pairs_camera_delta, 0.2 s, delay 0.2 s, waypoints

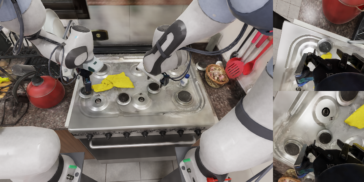R 107 -47 865, -3 59 81, -75 -55 38, 88. L -282 -23 833, -20 64 74, -39 -74 54, 88. Camera 719, 3 -59 -80

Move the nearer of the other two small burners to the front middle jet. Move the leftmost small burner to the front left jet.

R: position x=+0 y=+0 z=+1 rotation rx=+0.0 ry=-0.2 rz=-0.2 grip=+1 | L: position x=+0 y=-1 z=+1 rotation rx=+0.1 ry=+0.1 rz=-0.6
